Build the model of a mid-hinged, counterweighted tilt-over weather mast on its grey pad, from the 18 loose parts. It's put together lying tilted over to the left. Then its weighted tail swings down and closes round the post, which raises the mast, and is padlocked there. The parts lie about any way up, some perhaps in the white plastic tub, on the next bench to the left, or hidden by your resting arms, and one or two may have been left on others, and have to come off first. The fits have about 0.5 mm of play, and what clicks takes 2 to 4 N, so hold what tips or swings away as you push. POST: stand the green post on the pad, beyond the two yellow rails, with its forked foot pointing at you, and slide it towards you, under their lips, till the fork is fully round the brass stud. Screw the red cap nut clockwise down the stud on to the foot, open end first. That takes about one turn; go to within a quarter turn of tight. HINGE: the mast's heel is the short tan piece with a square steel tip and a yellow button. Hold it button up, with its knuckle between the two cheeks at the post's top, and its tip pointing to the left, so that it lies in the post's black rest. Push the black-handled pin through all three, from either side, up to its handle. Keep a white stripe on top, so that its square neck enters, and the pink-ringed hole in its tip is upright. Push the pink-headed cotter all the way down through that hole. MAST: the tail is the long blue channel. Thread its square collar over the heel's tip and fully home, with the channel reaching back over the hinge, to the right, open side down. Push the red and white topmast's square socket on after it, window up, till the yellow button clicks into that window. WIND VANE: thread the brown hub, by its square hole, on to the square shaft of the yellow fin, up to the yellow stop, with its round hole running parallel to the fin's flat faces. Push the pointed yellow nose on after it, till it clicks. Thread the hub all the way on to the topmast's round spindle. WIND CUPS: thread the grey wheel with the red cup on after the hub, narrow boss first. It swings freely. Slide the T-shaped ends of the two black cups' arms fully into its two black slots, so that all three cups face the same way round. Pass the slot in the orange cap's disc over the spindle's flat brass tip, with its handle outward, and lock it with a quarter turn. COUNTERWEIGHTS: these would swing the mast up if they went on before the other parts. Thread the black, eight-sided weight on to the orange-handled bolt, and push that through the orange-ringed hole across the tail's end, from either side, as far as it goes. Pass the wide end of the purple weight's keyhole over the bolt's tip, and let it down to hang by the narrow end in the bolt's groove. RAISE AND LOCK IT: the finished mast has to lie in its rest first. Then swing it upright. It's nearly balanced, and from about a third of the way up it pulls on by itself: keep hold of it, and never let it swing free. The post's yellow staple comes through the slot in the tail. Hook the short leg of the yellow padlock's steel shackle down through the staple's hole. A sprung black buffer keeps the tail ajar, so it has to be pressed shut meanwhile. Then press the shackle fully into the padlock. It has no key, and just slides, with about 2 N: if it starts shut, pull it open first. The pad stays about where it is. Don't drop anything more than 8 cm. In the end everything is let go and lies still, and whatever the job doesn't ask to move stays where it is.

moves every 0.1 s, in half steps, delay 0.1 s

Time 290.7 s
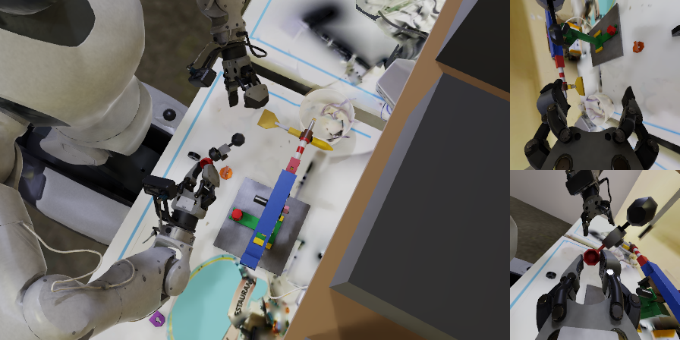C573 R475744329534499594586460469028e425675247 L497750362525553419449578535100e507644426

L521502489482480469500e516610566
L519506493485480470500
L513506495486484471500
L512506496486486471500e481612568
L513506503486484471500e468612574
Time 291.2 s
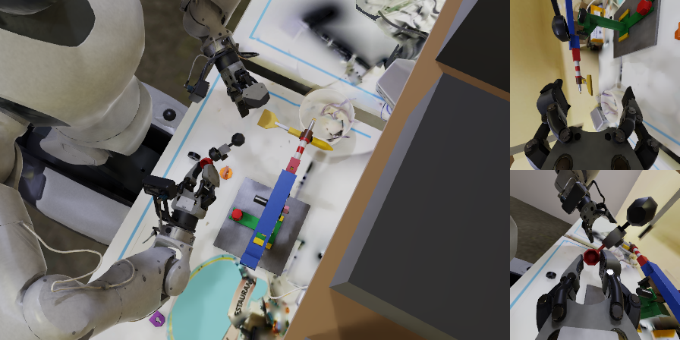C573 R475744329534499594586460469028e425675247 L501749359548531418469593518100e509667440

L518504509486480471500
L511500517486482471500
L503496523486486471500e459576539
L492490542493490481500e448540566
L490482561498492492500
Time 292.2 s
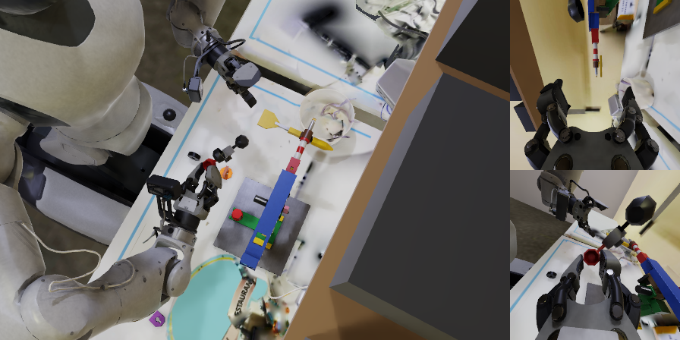C573 R478744328536503593588465467028e424673247 L502745369565504424497600502100e496689461

R541476493496506511490
R558476495495512521490 Le477508525
R559468497494510519490 Le471510531
R557468507496510518490 L503502505
R564470512495512521490e508468512
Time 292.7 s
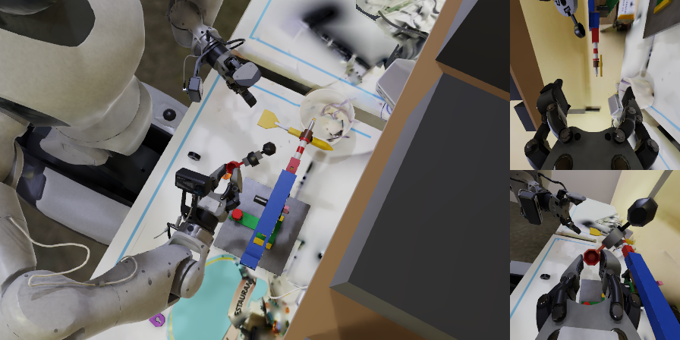C573 R492738325544514589589478459028e425664248 L502745369566504425497600502100e493690465

R556472517494508519490
R557472520494510519490 Le479506520
R561472527495510521490 Le477506521
R557472529496508518490 L502500504
R558476531494510519490
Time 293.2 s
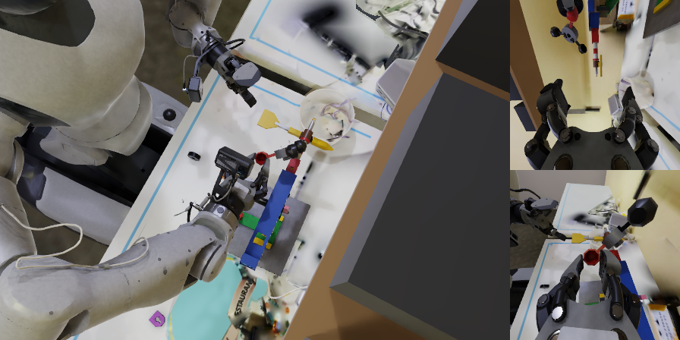C573 R507733329549527583587495450028e429656252 L502745369566504425496600502100e490690467

R560478535494510519490
R560474539494508519490
R560478539492510520490 Le484506513
R560478544492510520490 Le484506513
R554480544494508519490
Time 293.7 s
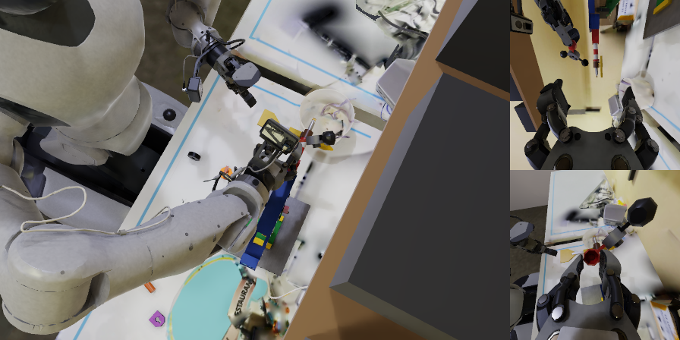C573 R522728337551542575580509441028e437650262 L502745369565504424497600502100e489690468

R553482547495510521490
R552486550493514526490
R540488543493508517490
R535494547494510519490
R537502551492516529490
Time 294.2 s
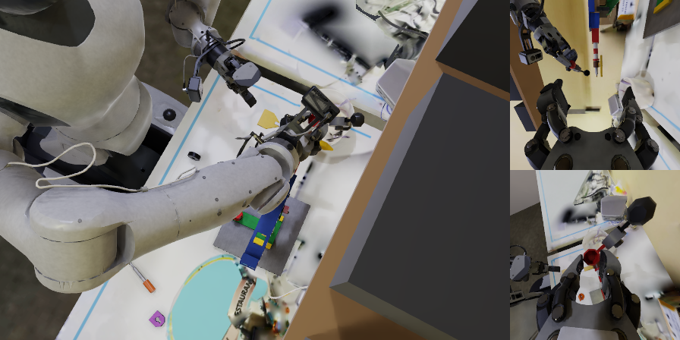C573 R534726347548556567570522432028e445647274 L502745369565504424497600502100e488691468

R524508566490514530490 Le488506508
R511518566490516530490 Le487506509
R490532565493516530490
R478536563494514528490
R480528544497508520490
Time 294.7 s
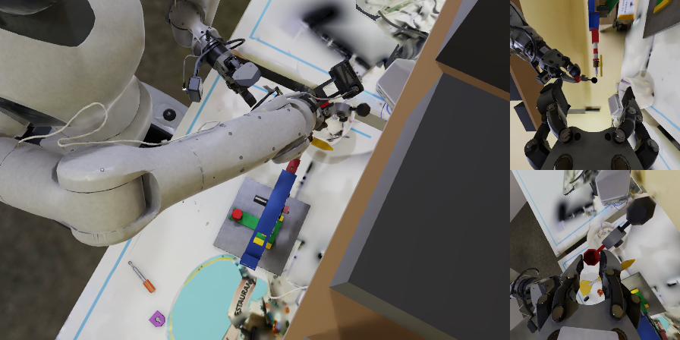C573 R536732362538575554547534419028e452648289 L502745369565504424496600502100e487691470

R481522537496506515490
R483524529495510516490
R480524532496506515490e511522517
R484520526497506513490e510524511
R488514522498506510490
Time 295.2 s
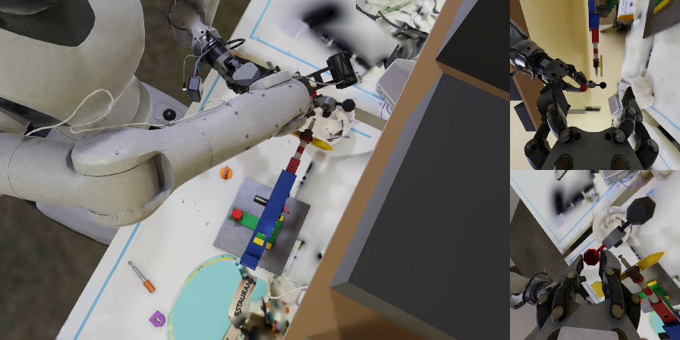C573 R532737368532581549538537415028e455651294 L502745369565504424497600502100e487691470

R488508511499502507490
R488506499500502504490
R490508494497502504490 Le490504507
R489506492497502504490 Le490504507
R489506492498504505490e499510485
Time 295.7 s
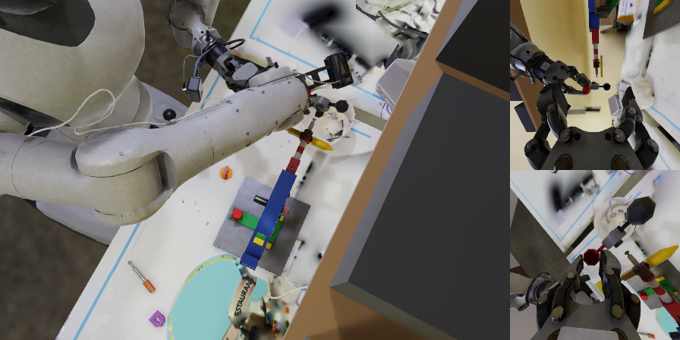C573 R529739370529583548534538414028e456652295 L502745369565504424497600502100e486691470

R488506490e500512482
R492504497
R497502499
hold
hold
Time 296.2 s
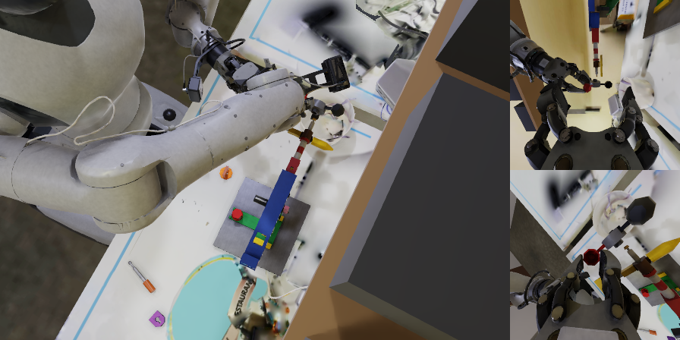C573 R528740368527584547532538413028e455653292 L502745369565504424497600502100e485691471

hold
hold
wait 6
R500504496496500502490
R501510493493502504490
R503512492490502503490
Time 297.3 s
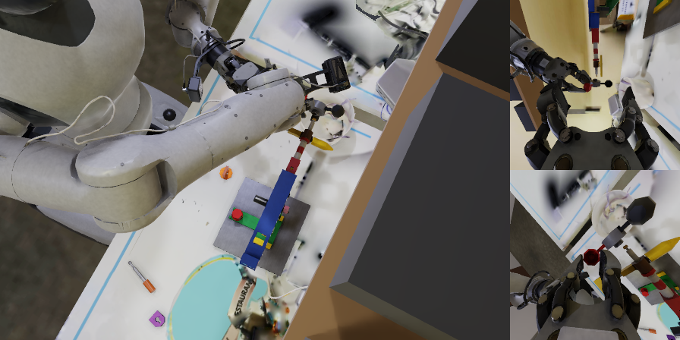C573 R528740368527585546531537413028e456654293 L502745369565504424497600502100e485691471

R502510495490500503490
R501506497495500503490
Re501506497
hold
hold
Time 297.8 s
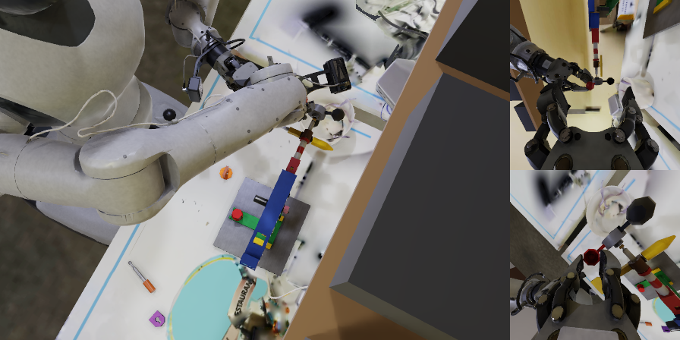C573 R528742367526588541530533411028e456654295 L502745369565504424497600502100e485691471

hold
hold
R500498496
R501496493499500498490
R497496490
R495498489
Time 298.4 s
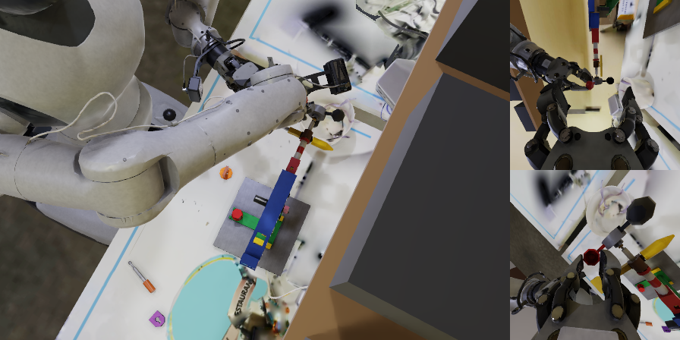C573 R528742366526587541530533411028e456654294 L502745369565504424497600502100e485691471

R495500487
R495500485e496504479
R495498491e497506481
R493500495
R492500493
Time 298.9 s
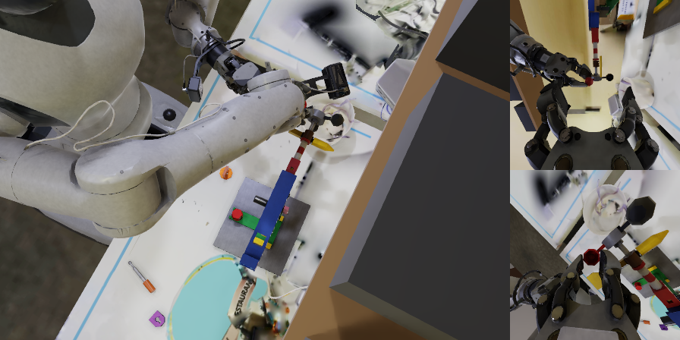C573 R527741363527587541530532410028e455654291 L502745369565504424497600502100e485691471

R496500493
hold
hold
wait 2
R496500493
R493500486
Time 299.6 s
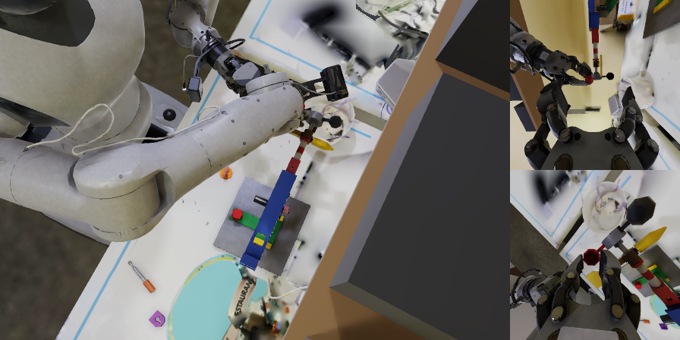C573 R526742362526587541530533410028e455654289 L502745369565504424497600502100e485691471

R494500488
R495498491
R495498489
R496500488
R496500488
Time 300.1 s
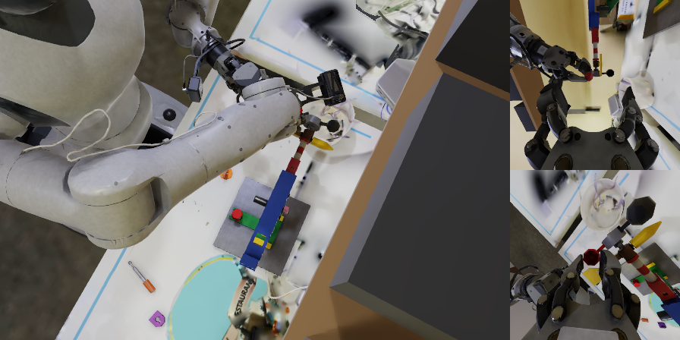C573 R525741359526587541530533410028e454653287 L502745369565504424497600502100e485691471

R495500489
R496500493
hold
hold
hold
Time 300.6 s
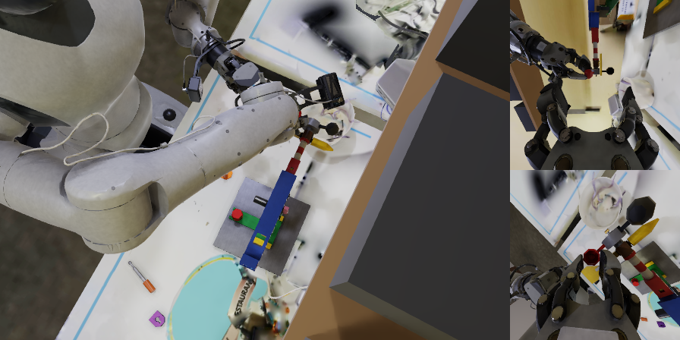C573 R524741358526587541530533411028e453653285 L502745369565504424497600502100e485691471

R500500500500500500514
R500500500500500500512
R500500500500500500510
hold
hold
hold
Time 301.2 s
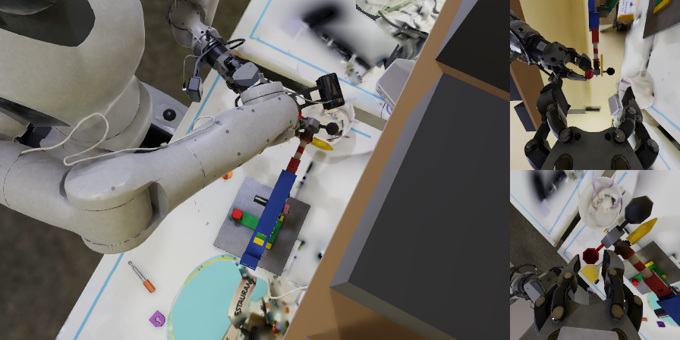C573 R524741358526587541530533410039e453652285 L502745369565504424497600502100e486692470

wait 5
R493478490 L495506478503498510460
R487456479 L490512454505496520460
R494446474500496496540 L483504430504498525460
R499450476499494494540 L483504426506496529460
R499464485498494496540 L486498442502498521467
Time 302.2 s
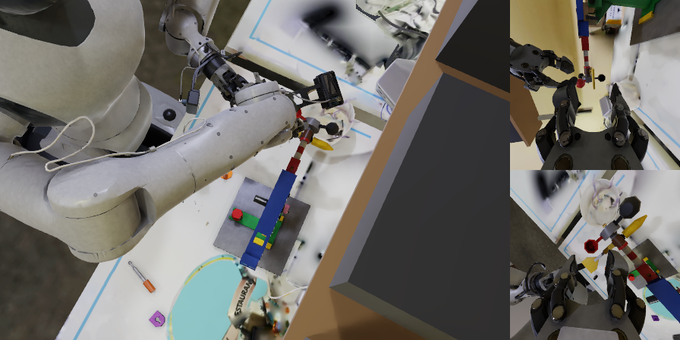C573 R522734354527587541533532411061e450648282 L500749360566519427481598508049e488696465

R514476493497486490529 L485500443503498523481
R528484497494476483517 L484514437508496529494
R523492497495486489506 L486498451503498519500e507530470
R522494500495486489500 L489502456505498518500e503526474
R531494500494476483500 L483522453511496530500
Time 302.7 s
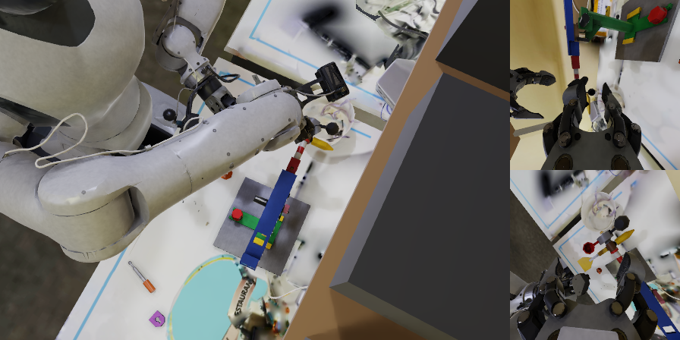C573 R526729352529586542548525416099e449645282 L497752347562537431460591513024e493703455

R538492499493474481500 L482516446510496533500
R536492500494476483500 L485514452512496532500
R528496502495480487500 L487520462512498532500
R523498502496486488500 L490520467511498530500e505518466
R512500501497494495500 L490524476515496530500e503516470
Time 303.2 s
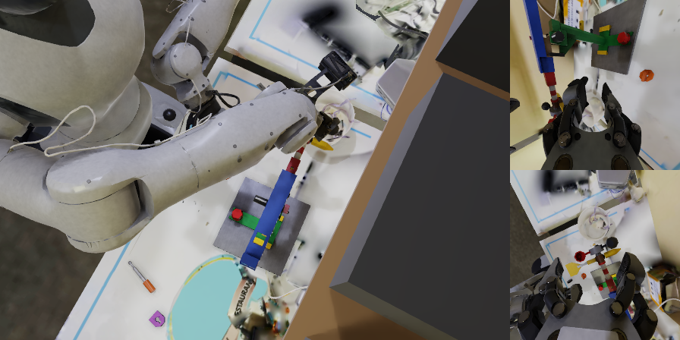C573 R534726352533584544567512427099e450646285 L491759337548563439434571522024e496708444

L488528481516496532500
L490530489515498530500
L494530496515498530500
L493534504517498529500
L495534507519498529500
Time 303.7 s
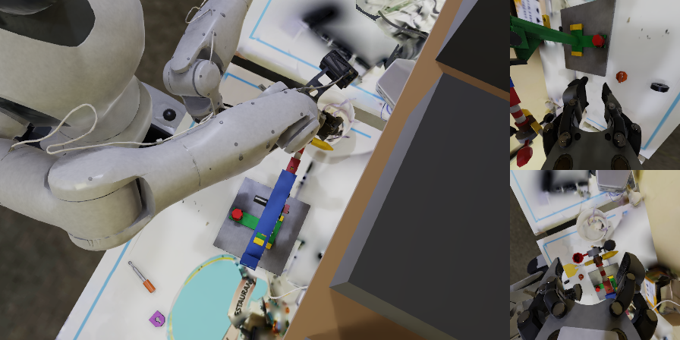C573 R535726352534583544569510428099e451646286 L487768335526584452415544530024e497711438

L494536514519500529500
L498534519516500528500
L502522513511498517500
L505518513510498511500
L496520515509500513500
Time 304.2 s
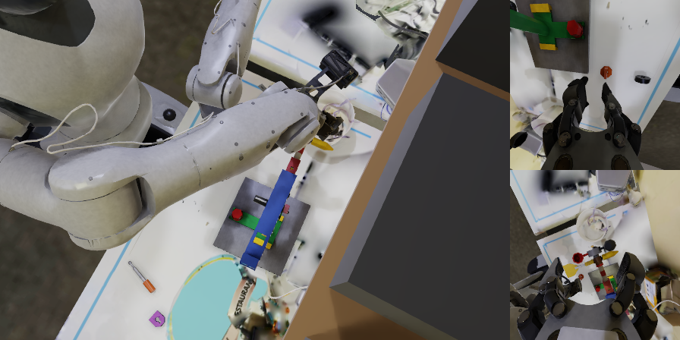C573 R535726352533583544569510428099e451646286 L484776339505594465408518535024e497710437

L500520513509500513500
L502516513508500512500
L502510508505500506500
L503506505504500504500e511488495
L501508506505500506500e511488495
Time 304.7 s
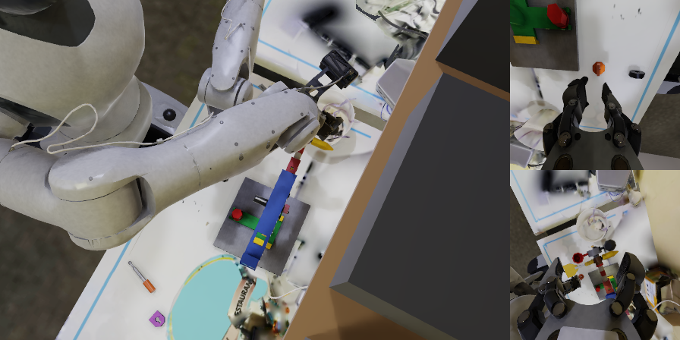C573 R535726352533583544569510428099e451646286 L483780342495596472407506536024e498710437

L502510508505500506500
L499512507504500507500
L498510505503500505500
L502506504
hold
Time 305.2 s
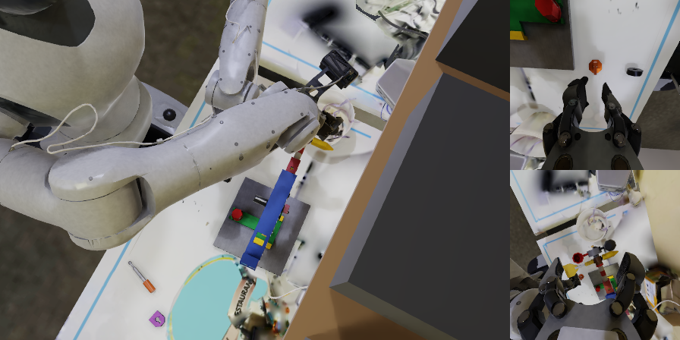C573 R535726352533583544569510428099e451646286 L483782344490596475407500537024e499709436

hold
hold
L497522495
L497540490502500499500
L494532496
L496526496
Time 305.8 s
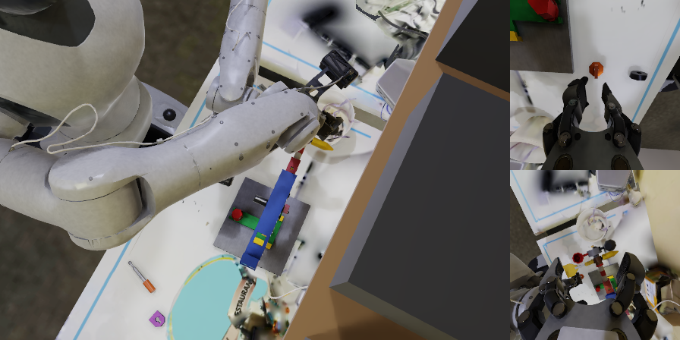C573 R535726352533583544569510428099e451646286 L483787343490597476407500536024e498711434

L499530494
L496530497503498501500
L496522497
L497518495
L498516496
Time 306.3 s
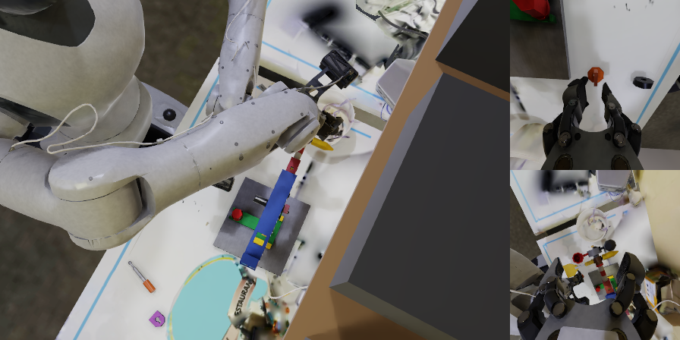C573 R535726352533583544569510428099e451646286 L483793341490597476407499536024e497713432

L497516499
L497510499
L497510499
L499512498
L499514498
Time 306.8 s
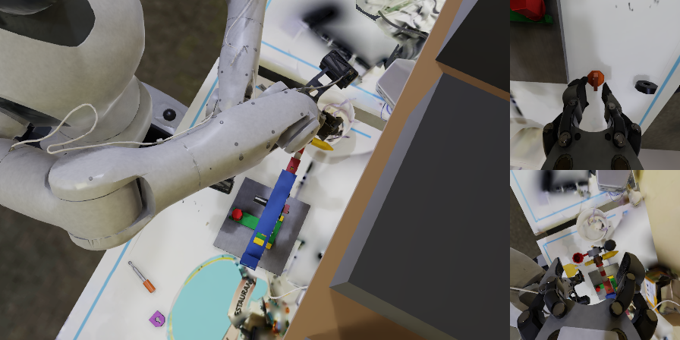C573 R535726352533583544569510428099e451646286 L482796341490597476406499535024e496714431

L497508499500502500476
L498502501500502500476
L501502502499500498488
L501502502499500498494
L499502503502500499494
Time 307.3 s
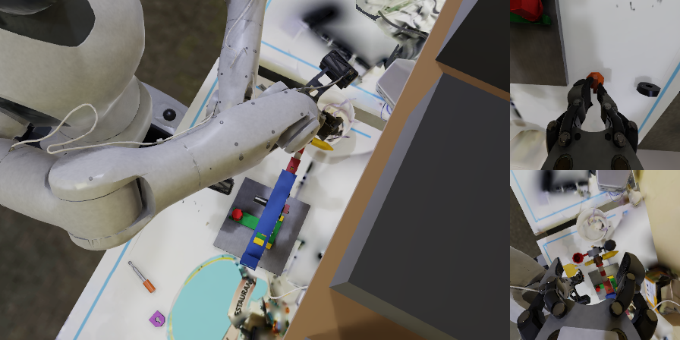C573 R535726352533583544569510428099e451646286 L482797340490597476407500536007e496714430

L499502503502500499494
hold
hold
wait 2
L497472504
L496442504501498502494
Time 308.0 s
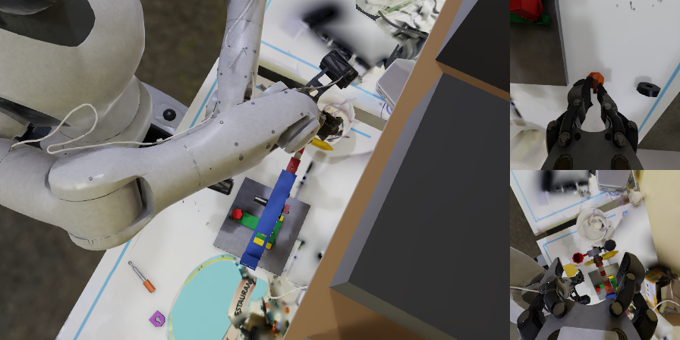C573 R535726352533583544569510428099e451646286 L482796341490597477407499536007e496714431

L488420517504490512494
L480416535510484520494
L473420548512480523494
L469424549512478523494
L469426554513478525494
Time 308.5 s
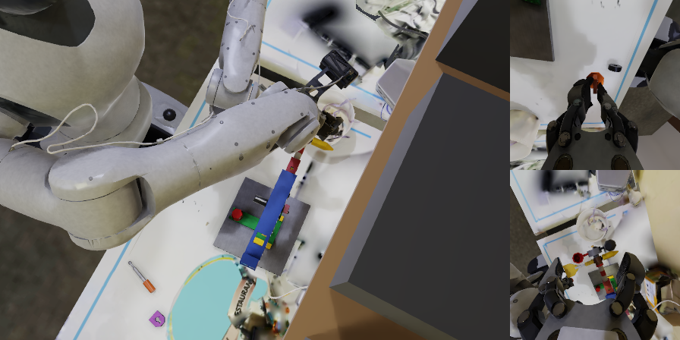C573 R535726352533583544569510428099e451646286 L475778351477596484404481523007e498709438

L467426555513478525494e513452543
L473432552514478522494e515444542
L477438552514480522494
L481446547514478522494
L487450540514474522494
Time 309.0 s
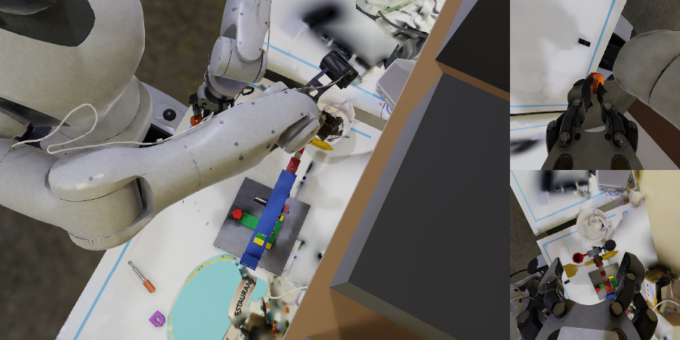C573 R535726352533583544569510428099e451646286 L466761365457590490410457499006e499699449

L489458537512474523494e496454540
L493464535512474523494e496452540
L504470534514474520494
L504472529513474521494
L506476526513472521494
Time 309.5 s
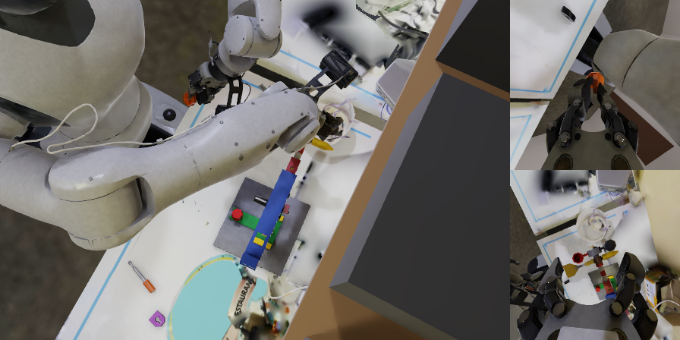C573 R535726352533583544569510428099e451646286 L463752375441580489425440473006e497690459

L509480527514470522494
L512484523514470522494e486470530
L514488522513472521494e486470525
L517490520514472518494
L518492518514470520494
